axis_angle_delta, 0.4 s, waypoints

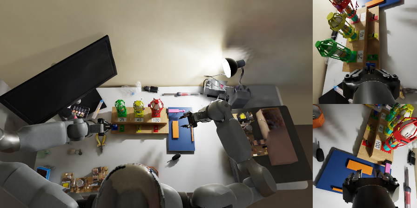R 461 -214 94, 15 51 -85, 93 21 29, 38. L 447 172 93, 38 -39 -84, -92 -3 -40, 8. Camera -20 -39 1305, 44 -3 -90, -2 -100 2

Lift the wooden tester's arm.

right position: 5.3 -2.9 0.2; rotation: 0.01 0.75 -0.66 11.5; gripper: 4.0
left position: -0.2 0.2 -2.4; rotation: 0.63 0.71 0.31 0.4; gripper: 0.0
